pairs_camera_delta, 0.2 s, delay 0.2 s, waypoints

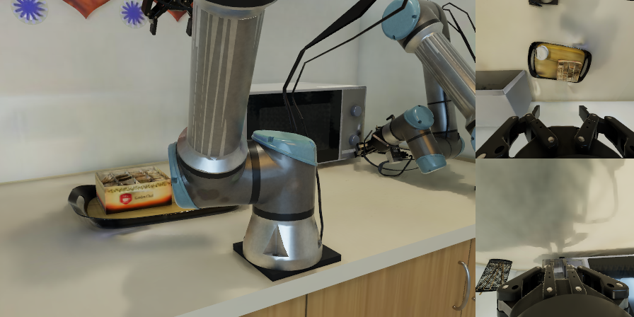R 438 -18 1486, -32 33 89, -93 8 -36, 22. L -159 -296 991, -26 75 61, -86 12 -50, 87. Camera 372, 0 -97 -23

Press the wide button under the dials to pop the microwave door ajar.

R: position x=-4 y=+2 z=+9 rotation rx=-0.1 ry=-0.2 rz=-0.2 grip=-22
